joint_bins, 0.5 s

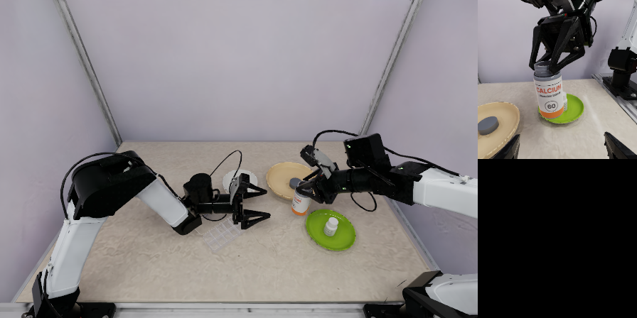R joints 30 69 44 -16 -18 -14, 280 -181 187, 48 64 -60, -80 60 1, 43. L joints -50 127 56 72 39 0, 255 -71 137, 1 -100 2, -100 -1 -2, 79. Camera -175 0 653, 77 0 -63, 0 -100 0

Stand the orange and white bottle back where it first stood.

97 131 121 140 140 137 101 129 92 98 128 130 127 223
